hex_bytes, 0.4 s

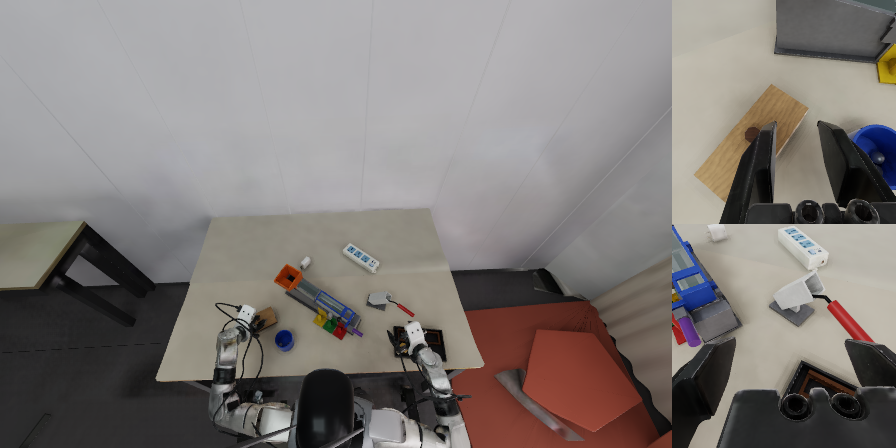R 195 961 330, -36 47 81, 92 1 40, 80. L -304 983 377, 36 66 66, 89 -3 -45, 29. Camera 1093, -2 76 65, 100 3 0

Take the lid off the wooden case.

80080080080080080004476975E8018A981575BA13
